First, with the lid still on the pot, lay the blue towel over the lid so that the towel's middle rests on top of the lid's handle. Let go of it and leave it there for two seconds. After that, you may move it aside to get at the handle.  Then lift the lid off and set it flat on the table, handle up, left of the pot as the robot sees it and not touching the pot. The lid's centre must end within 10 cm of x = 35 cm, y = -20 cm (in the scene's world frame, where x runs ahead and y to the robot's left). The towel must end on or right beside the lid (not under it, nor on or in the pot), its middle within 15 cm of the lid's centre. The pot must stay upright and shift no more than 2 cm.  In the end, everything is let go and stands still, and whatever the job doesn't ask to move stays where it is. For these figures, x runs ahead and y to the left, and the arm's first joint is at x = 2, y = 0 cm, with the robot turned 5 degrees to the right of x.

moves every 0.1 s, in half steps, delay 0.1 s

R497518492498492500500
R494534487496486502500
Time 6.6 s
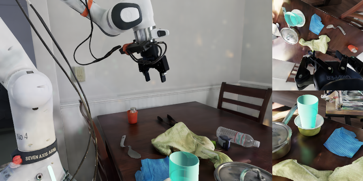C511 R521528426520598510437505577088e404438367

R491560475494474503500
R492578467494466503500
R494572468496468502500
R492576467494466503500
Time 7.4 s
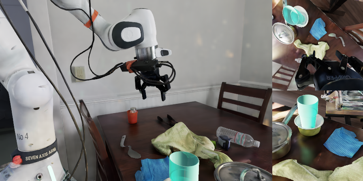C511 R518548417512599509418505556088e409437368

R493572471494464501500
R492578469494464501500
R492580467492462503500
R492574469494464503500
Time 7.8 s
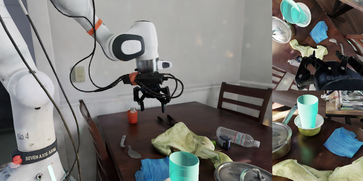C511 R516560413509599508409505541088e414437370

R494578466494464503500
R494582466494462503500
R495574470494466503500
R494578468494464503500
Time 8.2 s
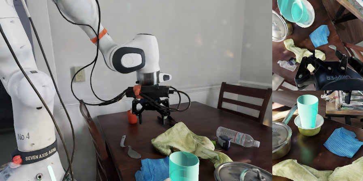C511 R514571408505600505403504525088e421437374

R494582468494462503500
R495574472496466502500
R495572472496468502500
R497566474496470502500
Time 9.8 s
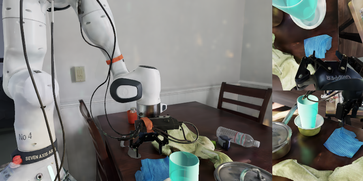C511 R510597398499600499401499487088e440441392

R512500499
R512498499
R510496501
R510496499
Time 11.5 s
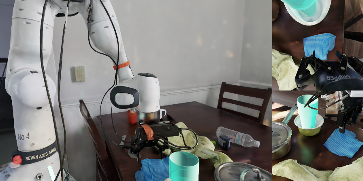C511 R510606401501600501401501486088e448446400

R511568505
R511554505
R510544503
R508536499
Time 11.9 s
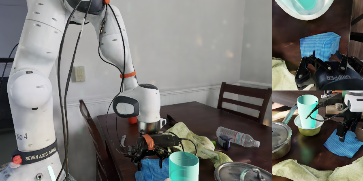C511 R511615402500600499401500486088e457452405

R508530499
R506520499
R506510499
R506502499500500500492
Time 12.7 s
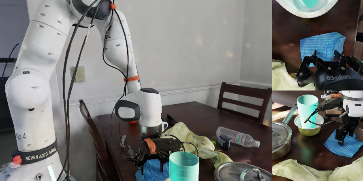C511 R514617402502600500401502486072e460454405

R504498500499500506491
R504496500498500504482
R500498504499498506489
R496498504499500506479
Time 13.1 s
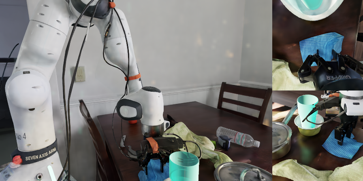C511 R516616401503600500401503486052e460454405

R491498505499500506488
R486494504499502506493
R478490503499502506500
R476486501500502496508
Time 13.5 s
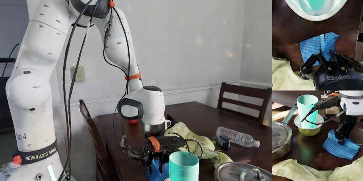C511 R516615402502600500401502485044e460454405

R476482501502502484500
R478482501505502473500
R480480498506500469500
R483482494505500477500
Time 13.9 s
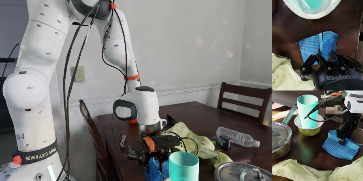C511 R515615403512599501402512486048e462454400

R489484491502500486500e521498417
R495490489501500492500
R495496495
R494498501
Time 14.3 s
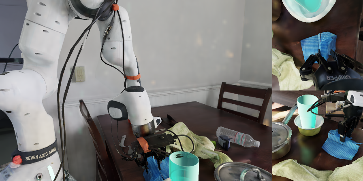C511 R515613401519598503403519487048e465454390

R492498503
R492498501
R494498499
R494498497
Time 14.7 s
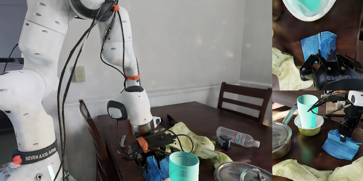C511 R514613402519598503403519486048e465454389

R498498498
hold
hold
hold
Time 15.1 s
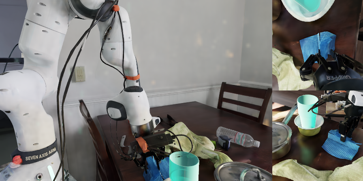C511 R514613402519598503403519486048e465454389

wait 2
R500502500
R500506500
R500506500500500500494
R500506500500500500494
R500506500500500500495
R500506500
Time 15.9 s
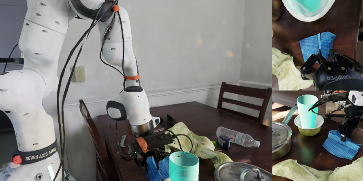C511 R514613402519598502403519486042e465454389

R498506500
R498506500
R498506500
R500506500
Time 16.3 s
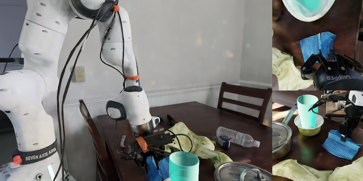C511 R514613402519598502403519486042e465454389

R500506500
R502504500
R502502502500500500460
R502502502500500500460
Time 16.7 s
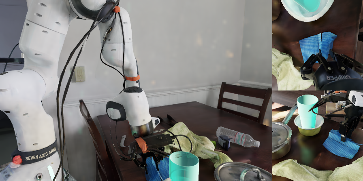C511 R513614401519598502403519486039e466454389

R502500502500500500461
R502500502502500502468
R502500502502500502469
R502500502502500502469
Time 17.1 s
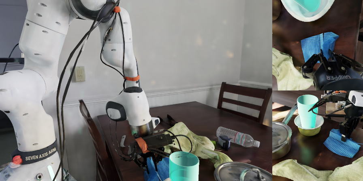C511 R513614402519598502403519486031e466455389

hold
hold
hold
hold
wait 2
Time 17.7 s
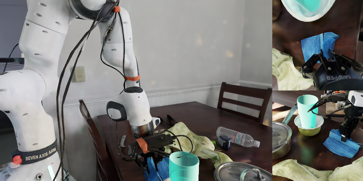C511 R514614402519598503403519486031e466454389

hold
hold
R498478502500504500490
R498458502500506500490
R504418504500518500490
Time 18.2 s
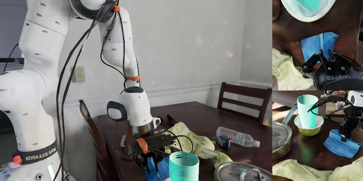C511 R514614401518598503403518486031e465454390

R509380507500526496490
R522356518501538494490e313416554
R525342525501548494490e311416516
R523346527504560496490e326426494
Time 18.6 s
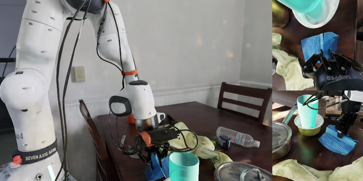C511 R518607399519598499402519491030e455449400

R528350529505570495490e341436484
R534356530507578495490e358448488
R542362533507586495490e375460500
R553366536507592495490e389472513
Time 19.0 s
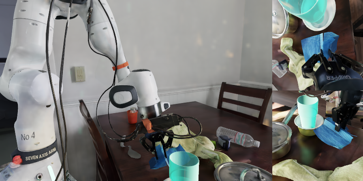C511 R523596399520598495402521503030e443445404

R563370537507596493490e404482525
R577372537507596491490e420494540
R589378534503592490490e438504552
R586396528499574488490
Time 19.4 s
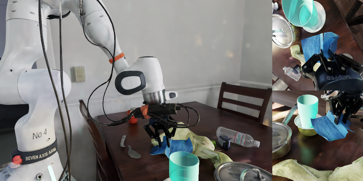C511 R529582402517598491412519543030e433443407

R571424518495554489490
R543456509493534491490
R525476507495520495490
R513488509497510494490
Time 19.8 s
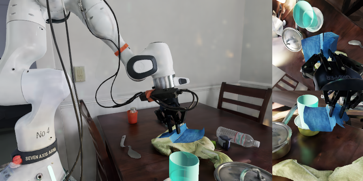C511 R537573403517597485424523560030e429444412

R509492511500504496490
R510494515
R508494517
R508494515
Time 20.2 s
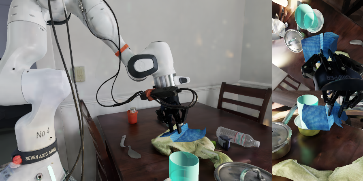C511 R538573403517597483425524561030e429445414

R506498513
R503500508
R500500504
hold
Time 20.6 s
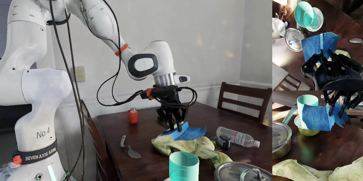C511 R538572404518597484425524562030e429445414

hold
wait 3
R516502486500508500490
R535504472500516500490
R557506455500526500490
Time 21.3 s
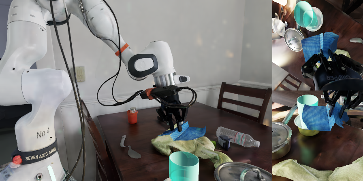C511 R539572404518597484427524564030e431446415

R574504441500532500490
R573504439498532502490
R575504439498532502490
R578506441498534502490
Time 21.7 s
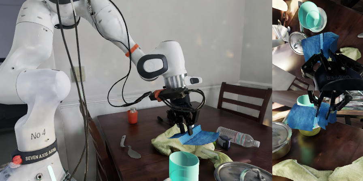C511 R548573397517597483436524573030e438449417

R578508443498534502490
R580510440496536502490
R581510436496536502490
R579510438496534502490e584556510
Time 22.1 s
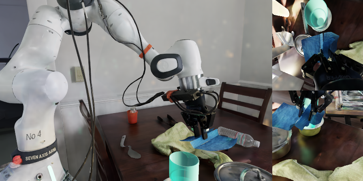C511 R560573388513597481452523584030e449455421

R581512436496534502490e587558504
R583512436498536504490
R581510438498536504490
R576514443498532502490
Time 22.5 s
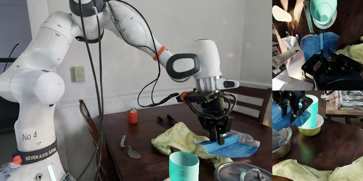C511 R569574380510597478465524590030e458462421

R567518452498528502490
R556522461498524502490
R541520471498518504490
R529522476498512502490
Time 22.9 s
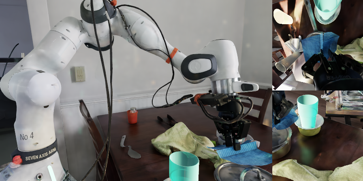C511 R579576373506597477478524595030e467469421

R522524481498510502490
R516524484498508502490
R513520486500506502490
R509518489
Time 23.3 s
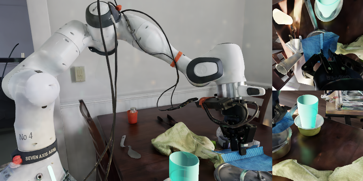C511 R581579372506597476481525595030e471473420

R507518489
R507520489
R507522489500504502490
R505516489
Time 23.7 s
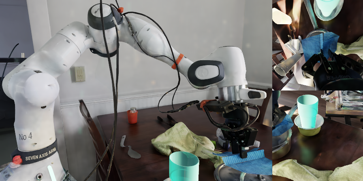C511 R582581372505597476481524595030e472475421

R505510489
R505506491
R505504491
R505502491
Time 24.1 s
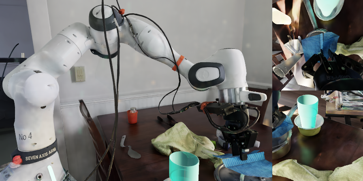C511 R582582371505597476482525595030e473476420

R503502492
R501502494
hold
hold
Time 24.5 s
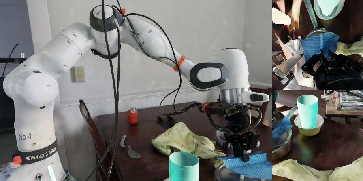C511 R583582370505597476483524596030e473476420

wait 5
R496500498
R492502499
R492502499
R494502499
R494500499500500500514
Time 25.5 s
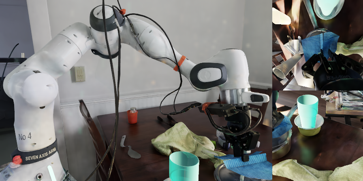C511 R583583371504597476483524596029e474476420

R494500499500500500514
R494500499500500500514
R494500499500500500508
R494500499
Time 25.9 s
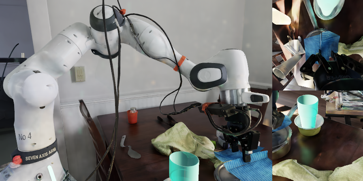C511 R582583370504597476483524596044e474476420

R496498500
hold
hold
R500496500
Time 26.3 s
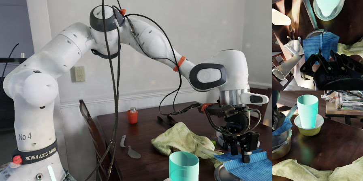C511 R582583370504597476483524595044e473476420

R500496500
R500496498
R500496500
hold
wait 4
